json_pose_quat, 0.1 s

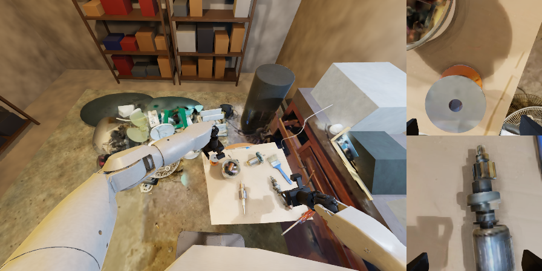R 363 -374 131, 44 11 -89, 26 -97 0, 67. L 569 13 113, -22 -11 -97, -48 88 1, 74. Base. Camera 158 61 907, 57 2 -82, 4 -100 0
{"right": {"position": [0.363, -0.374, 0.131], "rotation": [0.029, -0.964, -0.125, -0.231], "gripper": 0.067}, "left": {"position": [0.569, 0.013, 0.113], "rotation": [0.121, 0.247, -0.961, 0.028], "gripper": 0.074}, "base": [0.000, 0.000, 0.000]}

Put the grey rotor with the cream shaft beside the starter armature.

{"right": {"position": [0.360, -0.367, 0.129], "rotation": [0.033, -0.965, -0.125, -0.230], "gripper": 0.069}, "left": {"position": [0.568, 0.016, 0.117], "rotation": [0.122, 0.247, -0.961, 0.029], "gripper": 0.076}}
